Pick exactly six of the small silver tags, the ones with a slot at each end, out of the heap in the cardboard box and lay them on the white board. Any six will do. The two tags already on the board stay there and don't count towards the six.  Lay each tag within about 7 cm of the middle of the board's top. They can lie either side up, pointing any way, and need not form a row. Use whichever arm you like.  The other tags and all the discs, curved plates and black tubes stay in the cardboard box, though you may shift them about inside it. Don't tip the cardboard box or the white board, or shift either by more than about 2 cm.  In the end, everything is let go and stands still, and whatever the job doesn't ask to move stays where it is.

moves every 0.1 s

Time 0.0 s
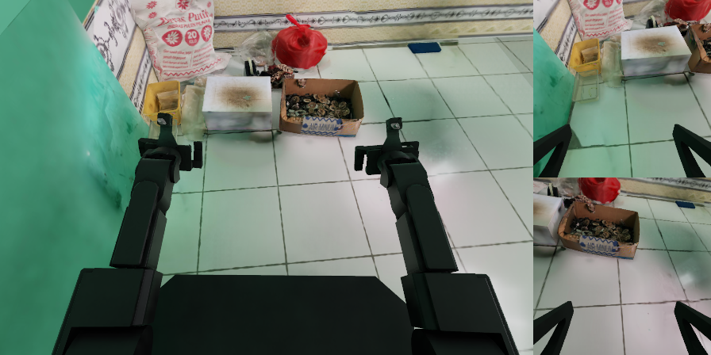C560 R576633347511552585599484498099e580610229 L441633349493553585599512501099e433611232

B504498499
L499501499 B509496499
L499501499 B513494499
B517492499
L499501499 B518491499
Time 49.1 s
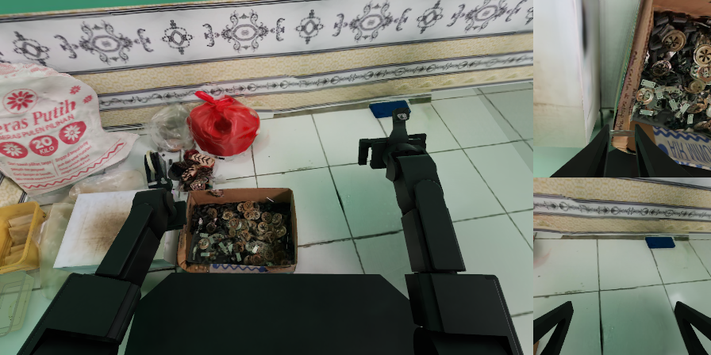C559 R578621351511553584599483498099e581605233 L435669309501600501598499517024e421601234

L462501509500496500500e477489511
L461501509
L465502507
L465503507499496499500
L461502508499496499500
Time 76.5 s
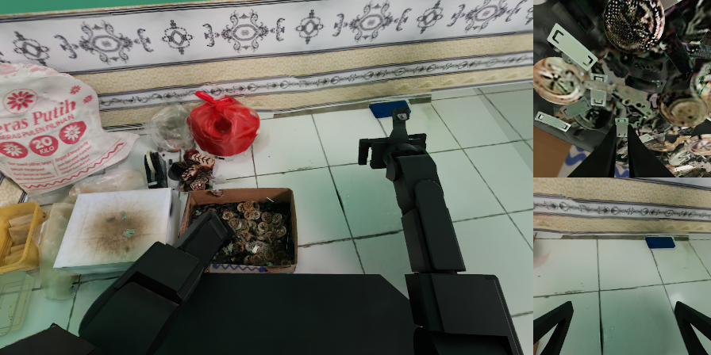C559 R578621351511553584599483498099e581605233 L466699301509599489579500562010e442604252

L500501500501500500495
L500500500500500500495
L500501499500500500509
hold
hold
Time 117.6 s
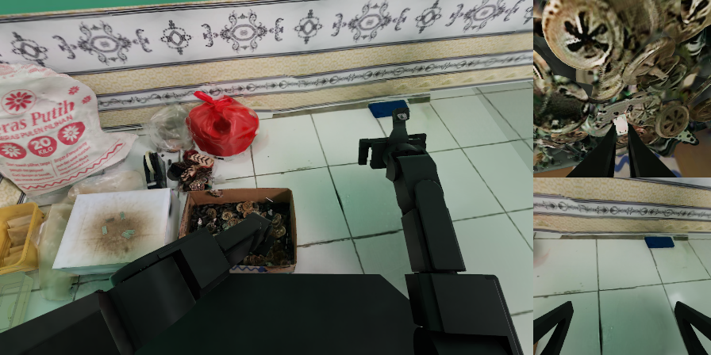C559 R578621351511553584599483498099e581605233 L492698297492599485587499450011e451599266

hold
L498501500
L498501501
L498501500
hold
L498501500
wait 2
L499501501500500501506
L498501501
L499500501
L499499499
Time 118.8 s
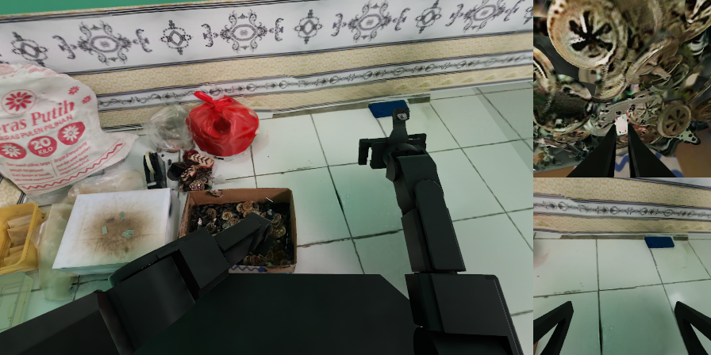C559 R578621351511553584599483498099e581605233 L492698297492599485587500451011e450599266

L500494501
L501490502
L509483503
L516478502501502497500
L516486500501502496500
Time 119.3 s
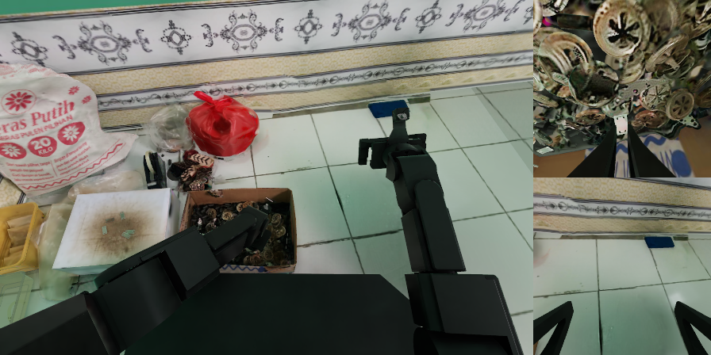C559 R578621351511553584599483498099e581605233 L489692299490598485588501452010e446599266

L513495498501502497500
L509499496
L509499496
L509499496
L509500497
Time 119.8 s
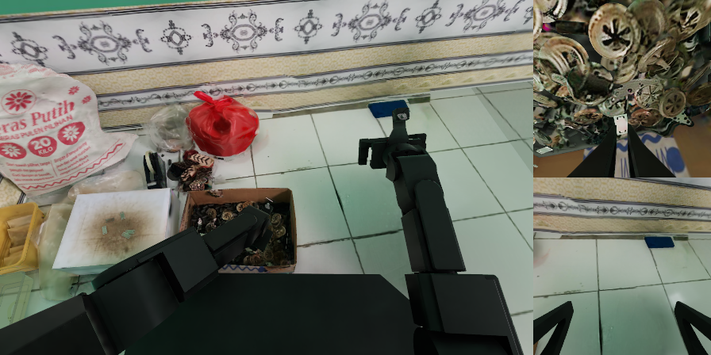C559 R578621351511553584599483498099e581605233 L490691299492599486587500452010e445599265

L507500497
L505500498
L505500499
L505500500
L504500500
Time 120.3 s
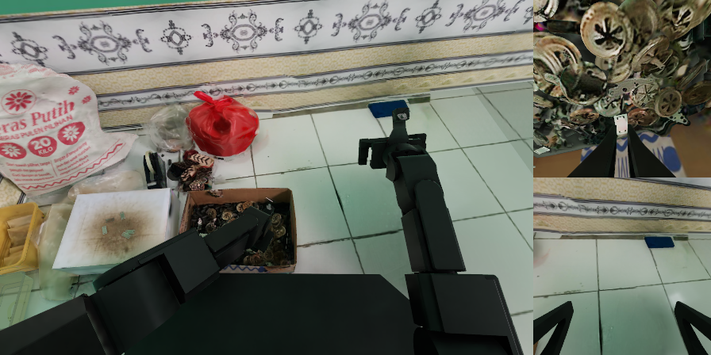C559 R578621351511553584599483498099e581605233 L492691299492599486587500451010e445599265

hold
hold
hold
L499486503500501500500
L498470505500502500500
L491463511502504499500
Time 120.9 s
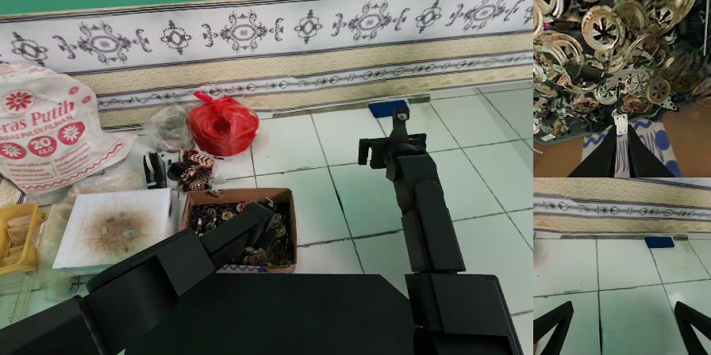C559 R578621351511553584599483498099e581605233 L492683299492598484586499449010e442599264

L481465512502505499500
L474472511502504500500
L472477511502504500500
L469482509501504499500
L467485510501503499500
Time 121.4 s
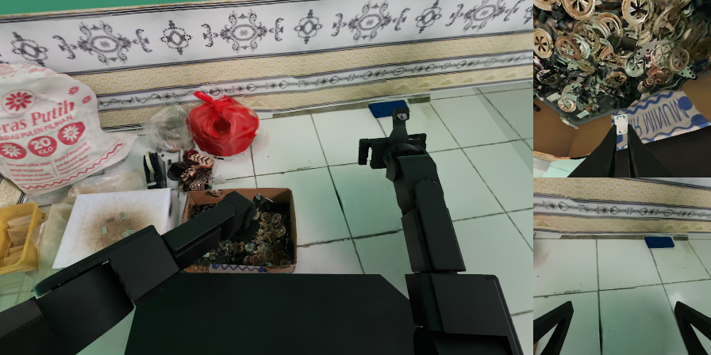C559 R578621351511553584599483498099e581605233 L479673300490598485581499442010e426595263

L463488511501503500500e467482508
L463490512501503499500e468480509
L461492513503505501500
L463494508501504500500
L464496505500504500500
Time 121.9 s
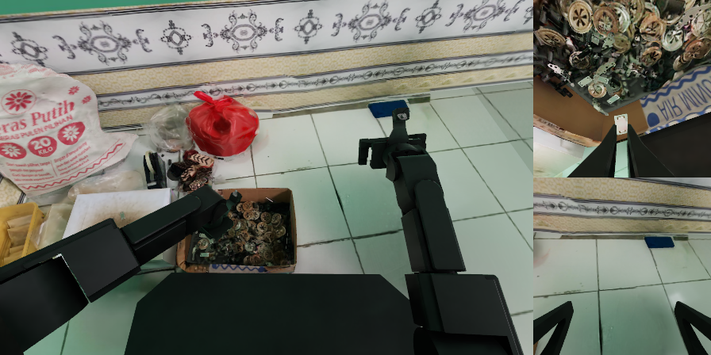C559 R578621351511553584599483498099e581605233 L462670303489598486576499436010e412588264

L462497509501504501500
L462497510501504500500
L461498509501503500500
L457499507500503502500e478479506
L455500506499503502500e480479506
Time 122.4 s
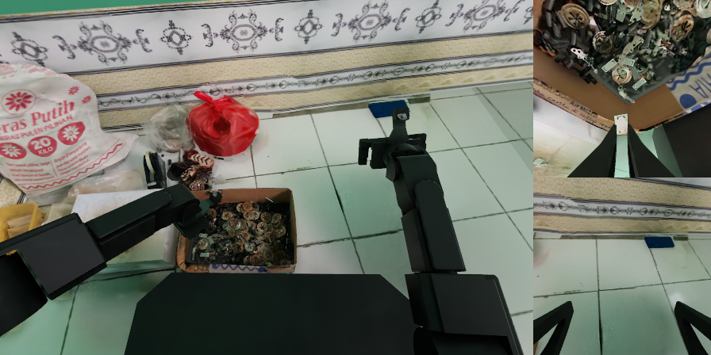C559 R578621351511553584599483498099e581605233 L447669304490599488569498428010e402581264

L453500509500503503500
L454500508500501502500
L454500506500502502500
L453500507500502502500
L452500507500502503500
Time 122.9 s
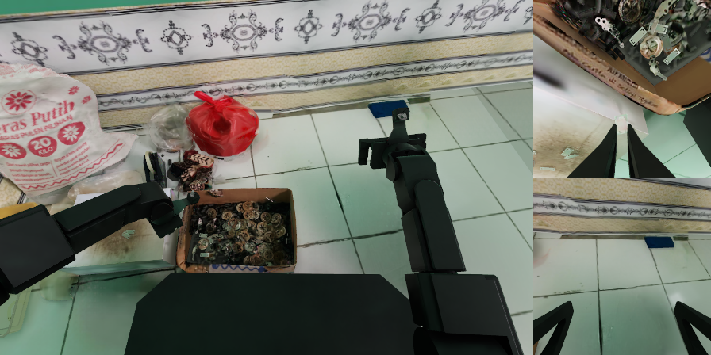C559 R578621351511553584599483498099e581605233 L430669306490599489562498422010e395573264

L452499508500501503500
L452499508500502503500
L451499508501502504500
L450499507501501504500
L450499505500501503500
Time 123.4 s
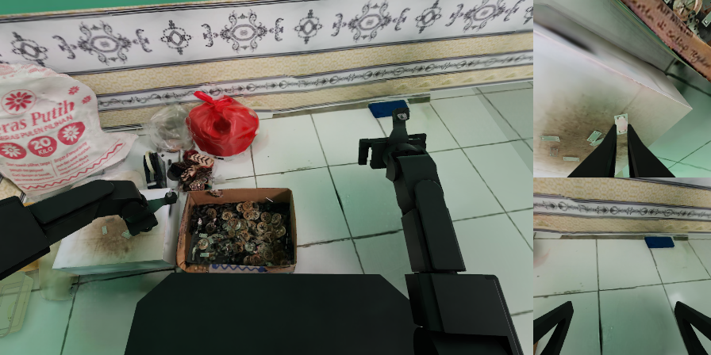C559 R578621351511553584599483498099e581605233 L413670308489599490556498417010e391567266

L449499506500501503500
L449499507500501503500
L450499507500500504500
L452499506500499504500
L463498505501499503500
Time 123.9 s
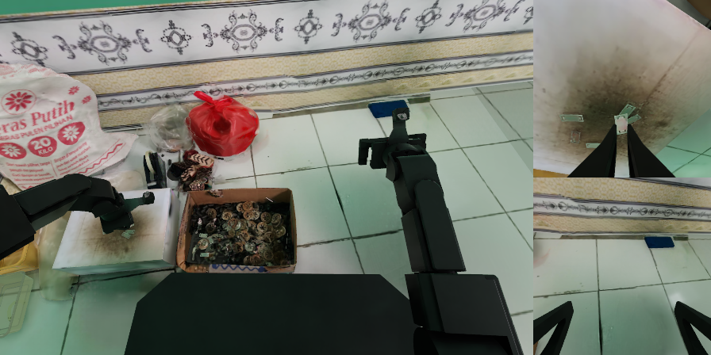C559 R578621351511553584599483498099e581605233 L396671310488599491551498414010e390564269

L467500504501498503500
L472502503
L471502504500498503500
L478501505
L485500506
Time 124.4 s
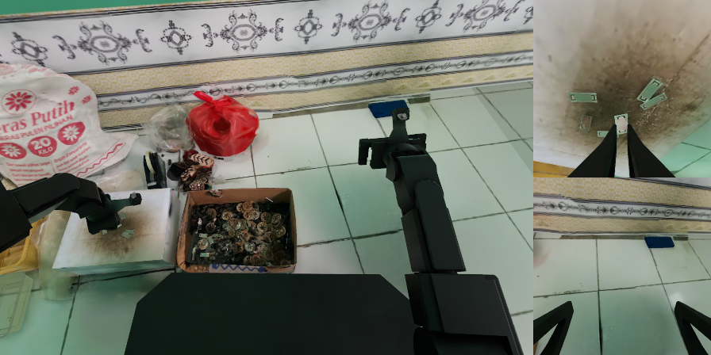C559 R578621351511553584599483498099e581605233 L387673310487599491551499414010e391563271

L489502505
L492504504
L494506504
L493503504
L492503504
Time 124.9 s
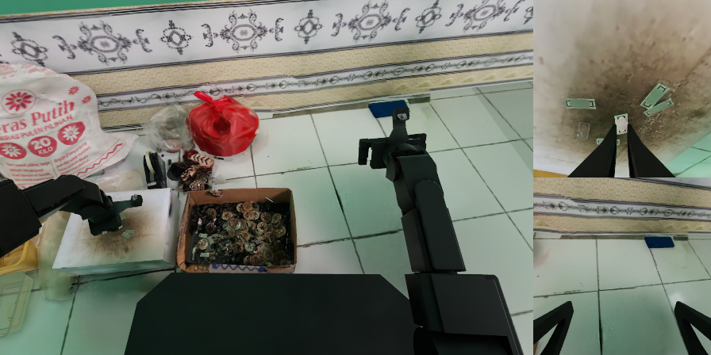C559 R578621351511553584599483498099e581605233 L386676310487599491551499414010e394565273

L492503505
L493502505
L493499505
L492497505
L493497505
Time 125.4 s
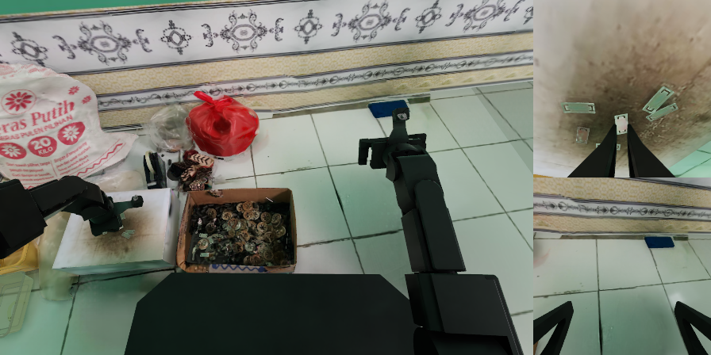C559 R578621351511553584599483498099e581605233 L386677310487599491551499414010e395566274

L493497505
L493497505
L495498504
L497499501
hold
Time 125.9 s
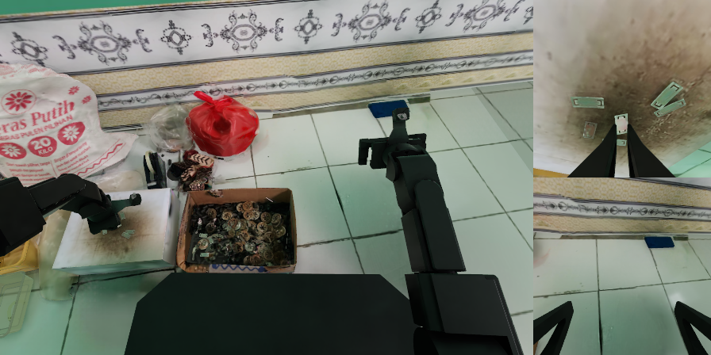C559 R578621351511553584599483498099e581605233 L385676311486599491552500414010e395565274

hold
hold
L499500500500501500514
L500500500500501500512
L500500501500500500507
hold
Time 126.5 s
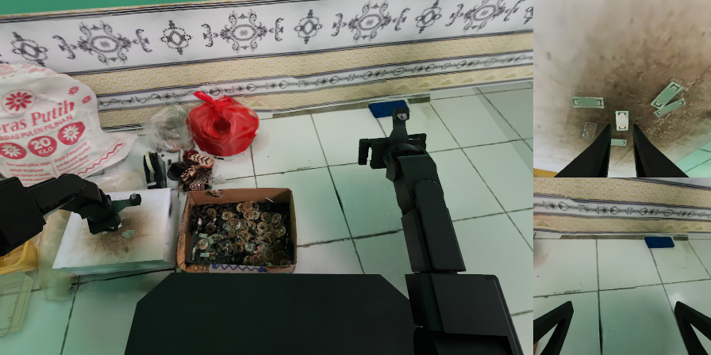C559 R578621351511553584599483498099e581605233 L385676311486599491551500414021e395565274

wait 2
L505493499500501500500
L510486499500502499500
L526486498501504496500
L538492495500505496500
L547499490499507494500
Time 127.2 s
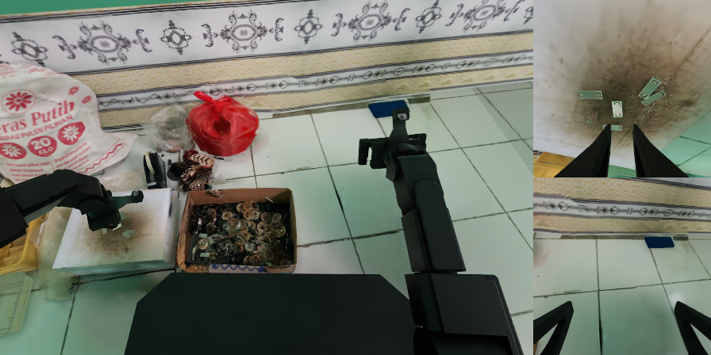C559 R578621351511553584599483498099e581605233 L390670311484598491547500412021e390562270

L547501490499508495500
L543500491499508496500
L542500491499507495500
L541501490498507495500
L542502489498508495500
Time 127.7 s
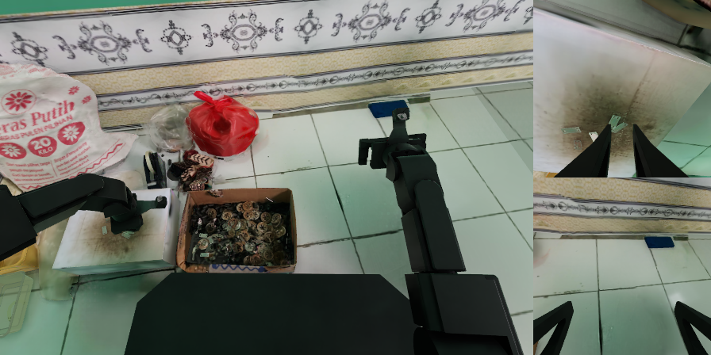C559 R578621351511553584599483498099e581605233 L407668309486599492536497407021e390563269

L544503489498508495500
L548504488498509495500
L548506487497509495500
L546506485497509495500e511517498
L544508485497508496500e512518498
